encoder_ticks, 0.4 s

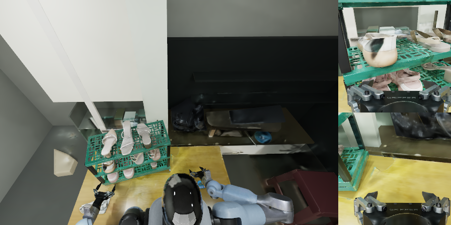R joints -31 16 -46 128 76 -1 39, 412 -183 160, 73 26 -63, 26 -96 -9, 95. L joints 120 -72 -85 -116 -40 6 43, 273 479 269, 93 -14 -35, -16 -99 -3, 103. Camera -99 44 1394, 69 -2 -72, -2 -100 0
1690,2233,1525,3504,2915,2033,2493,95,3410,1230,1084,725,1596,2114,2533,103

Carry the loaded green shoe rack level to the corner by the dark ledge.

1715,2260,1543,3471,2882,2053,2443,95,3400,1238,1066,773,1570,2082,2562,103
